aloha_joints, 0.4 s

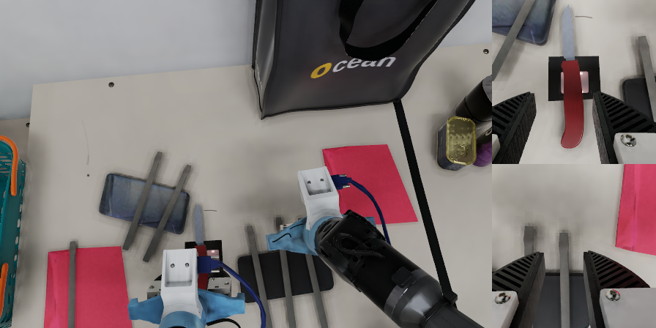R joints 32 85 -48 -11 45 35, 267 -158 59, 26 1 -97, 6 -100 0, 35. L joints -72 89 -47 41 47 -93, 209 46 62, 51 -3 -86, -7 -100 0, 51. Camera 164 -40 733, 33 -3 -94, -11 -99 -1
[-1.258, 1.550, -0.819, 0.709, 0.821, -1.623, 0.54, 0.550, 1.481, -0.843, -0.189, 0.777, 0.614, 0.37]

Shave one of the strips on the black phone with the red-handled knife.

[-1.309, 1.591, -0.856, 0.743, 0.848, -1.710, 0.54, 0.549, 1.481, -0.843, -0.185, 0.765, 0.612, 0.36]
